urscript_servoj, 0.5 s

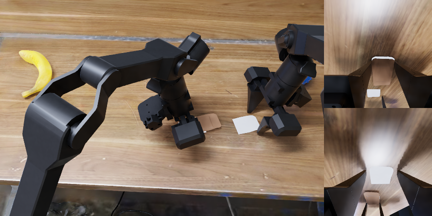R joints -1 128 96 -63 -17 73, 401 -202 16, -8 29 -95, -96 -27 0, 58. L joints -34 128 97 -48 8 -141, 378 -35 17, 8 -23 -97, 96 28 1, 41. Camera -122 1 717, 62 2 -79, 4 -100 0
servoj([-0.0117, 2.2339, 1.6688, -1.0934, -0.2939, 1.2785]) # right
rq_move(83) # right
servoj([-0.5911, 2.2419, 1.6997, -0.8305, 0.1454, -2.4625]) # left
rq_move(134) # left

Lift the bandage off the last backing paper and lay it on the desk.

servoj([-0.0317, 2.1932, 1.7960, -1.2667, -0.2926, 1.2581]) # right
rq_move(65) # right
servoj([-0.5633, 2.1703, 1.6945, -0.9016, 0.1503, -2.4344]) # left
rq_move(148) # left
